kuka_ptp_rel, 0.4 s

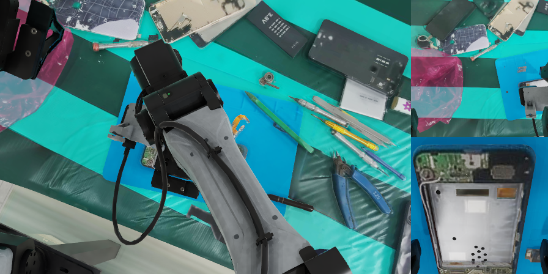R joints 50 123 94 -62 0 -49, 259 76 28, -1 -1 -100, 99 15 -1, 98. L joints 14 77 98 -84 7 12, 273 275 302, 47 -1 -88, 0 -100 2, 98. Camera 154 13 750, 18 7 -98, 40 -91 1

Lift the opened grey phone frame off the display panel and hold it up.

R: PTP_REL {A1 -0.05, A2 0.02, A3 0.11, A4 -0.05, A5 0.00, A6 -0.05}
